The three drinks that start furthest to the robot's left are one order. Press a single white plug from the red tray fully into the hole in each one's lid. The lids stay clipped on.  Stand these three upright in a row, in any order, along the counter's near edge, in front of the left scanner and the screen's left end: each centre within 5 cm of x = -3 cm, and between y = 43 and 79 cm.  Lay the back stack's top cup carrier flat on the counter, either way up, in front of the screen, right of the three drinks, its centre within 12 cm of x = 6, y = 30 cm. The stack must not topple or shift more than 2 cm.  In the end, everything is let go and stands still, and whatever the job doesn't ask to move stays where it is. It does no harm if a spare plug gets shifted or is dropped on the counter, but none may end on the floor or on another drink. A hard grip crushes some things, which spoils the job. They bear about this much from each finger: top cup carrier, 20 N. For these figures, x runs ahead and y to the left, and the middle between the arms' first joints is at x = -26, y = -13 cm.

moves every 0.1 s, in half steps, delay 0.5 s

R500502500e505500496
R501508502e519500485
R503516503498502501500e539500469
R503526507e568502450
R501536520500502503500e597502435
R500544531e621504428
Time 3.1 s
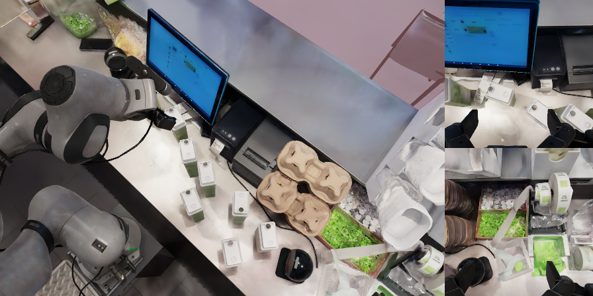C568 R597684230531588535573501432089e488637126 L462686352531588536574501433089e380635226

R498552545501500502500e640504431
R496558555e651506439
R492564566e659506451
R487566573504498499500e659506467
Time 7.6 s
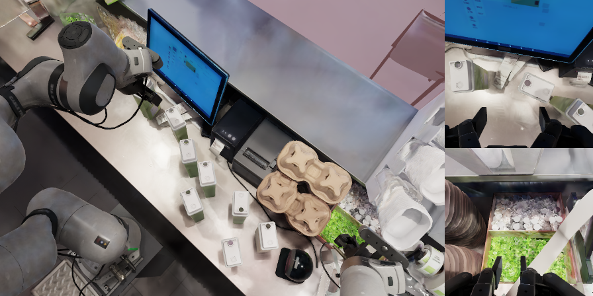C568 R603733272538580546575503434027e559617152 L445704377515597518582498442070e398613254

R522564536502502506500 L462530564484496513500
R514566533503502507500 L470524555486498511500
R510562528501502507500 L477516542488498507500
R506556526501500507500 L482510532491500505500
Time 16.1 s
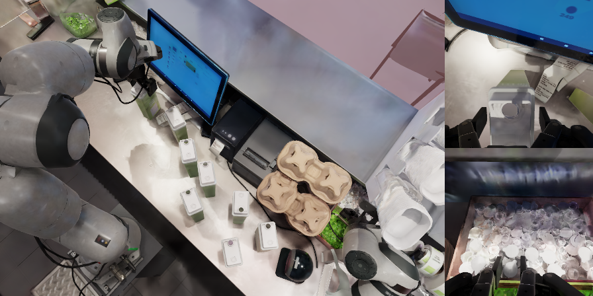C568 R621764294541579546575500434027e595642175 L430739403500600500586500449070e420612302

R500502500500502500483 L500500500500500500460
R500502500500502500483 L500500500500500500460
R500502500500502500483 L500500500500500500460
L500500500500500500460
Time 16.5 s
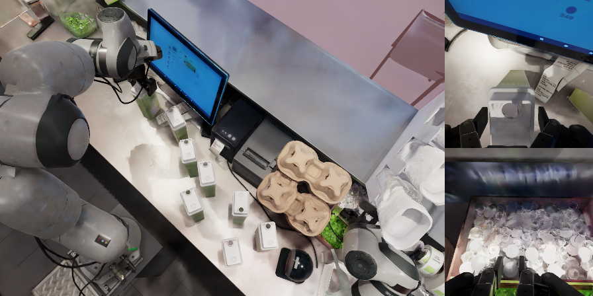C568 R621763294541579546575500434017e595642175 L430739403500600500586500449059e420612302

hold
R501500502 L500498500
R501498502 L500496500
R500494500 L500490500
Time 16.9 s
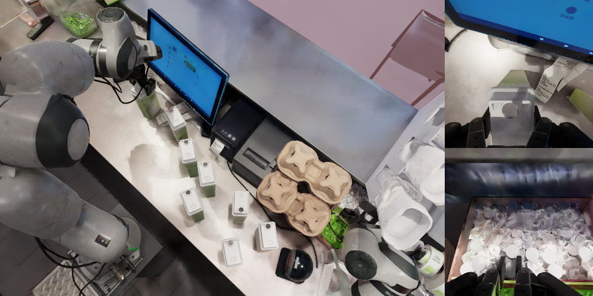C568 R621763294541579546574500433017e595642175 L430739404500600500586500449053e420612301

R498490501 L500486500
R499482498 L500474500
R500476497 L500462500
R495472491 L494450492
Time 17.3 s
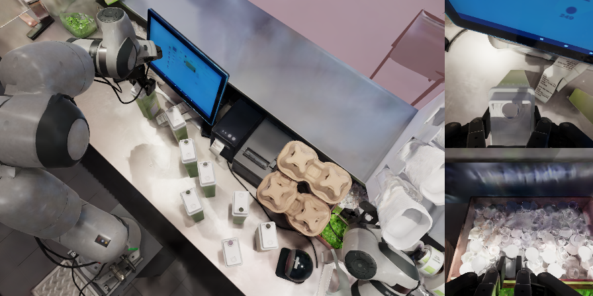C568 R621764294541579546574500433017e595642175 L430739404500600500586500449053e420612301

R493468485 L487438484
R482472471 L471444467500506500490
R473476463 L457456450501508502490
R465472454 L441470430501512502490
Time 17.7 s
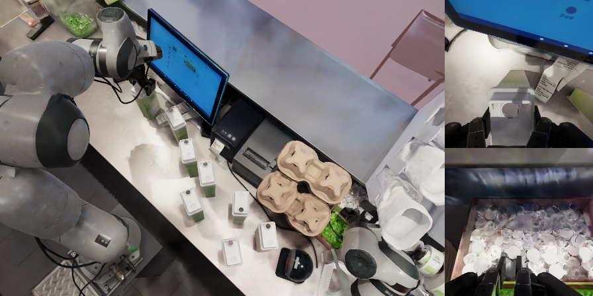C568 R621762295541579546574501432017e595641175 L430739403500600500586500449053e420611301

R463466451 L432478416501514502490
R466450448 L425478407503516503490
R469440448 L425478404504516502490
R470430447503496500490 L426476405506516501490
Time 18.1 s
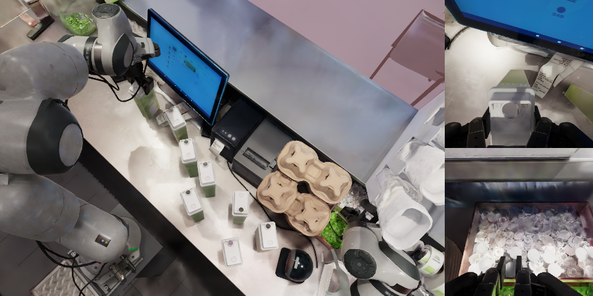C568 R620759294542579545573500432017e592638174 L429735401501600499586499449053e418610297

R472424446 L430476407506516501490
R468422441500496500490 L435476413506516501490
R465424438496498501490 L439476421507516499490
R463428438494498502490 L447482432507514499490
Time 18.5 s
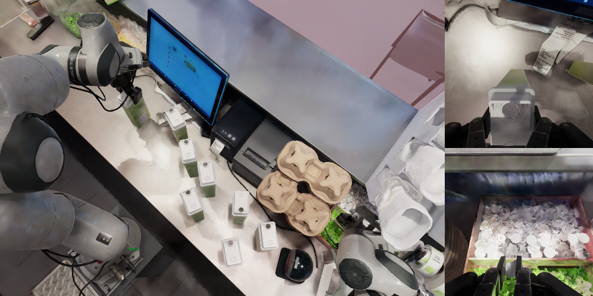C568 R615754288542579545573500432017e587632169 L420734390500600498583499444053e412608288

R471452451491496502490e386444499 L464482455506510501490
R470454450490494503490 L467486462506510501490
R461442455491492505490 L477498478504508502490
R449418453495490507490 L480512488504506502490
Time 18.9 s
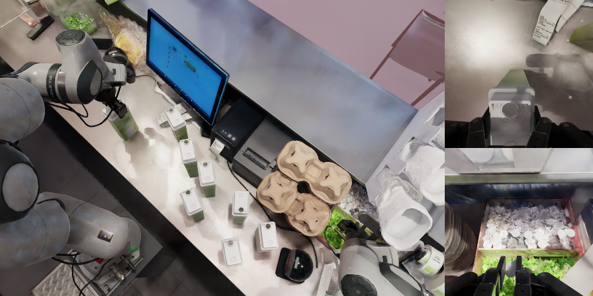C568 R609741280541578547573502432017e572621164 L408734375500600498578499438053e406608273

R441400455498488507490 L484516500504504502490
R429386457501486504490 L486516509505504503490
R414378464505482503490 L486510514505504503490
R404376470508478504490 L484508518505502503490
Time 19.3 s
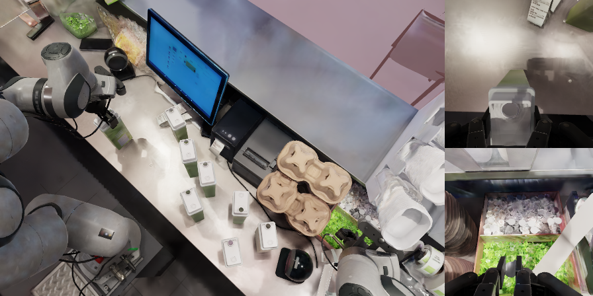C568 R604736273541581541572499430017e557613162 L404735368501600498576498435053e403609265

R399380476510478502490 L484504521505502503490
R398382479510478500490 L484500521
R397388491512478498490 L485498520
R396394502513478497490 L484498518
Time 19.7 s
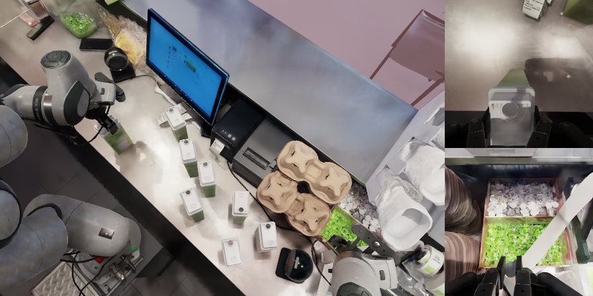C568 R593728265536587534573496431017e550617144 L404738364501600498575498434053e403609264

R400404519515480496490 L485498517
R404412531515482496490 L487498516
R416422542516484495490e542522494 L492498512
R428432551516488495490e538504513 L498498510
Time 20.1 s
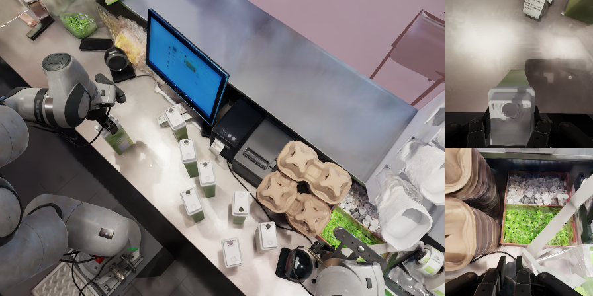C568 R578718262532588535577497436017e550626126 L404739365502600499575498434053e403609265

R442440552516492495490 L499498508
R454442555516494495490 L499498506
R472444554516496495490 L500498503498500501518
R480446555516498495490 L501498502500500500518
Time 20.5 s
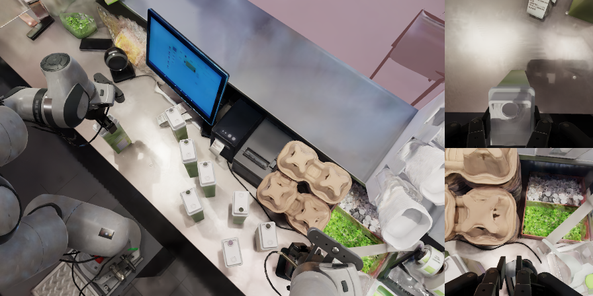C568 R560710263530587540582498443017e552633120 L402739366500600501575500434053e402609265

R490446552516498495490 L502498499500500500518
R493448549515496496490 L502500496499500498513
R500448544516496497490e513496513 L502500490
R501448540516496497490e516502507 L503498487
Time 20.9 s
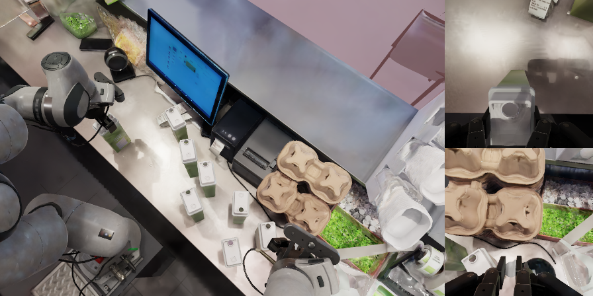C568 R550708267530585543584498446017e555631123 L402739367500600500574500433053e402609266

R503448539514496499490 L503484487
R505450535514496499490 L503470487
R508450532513496500490 L503444487
R508450532513496500490 L506424488
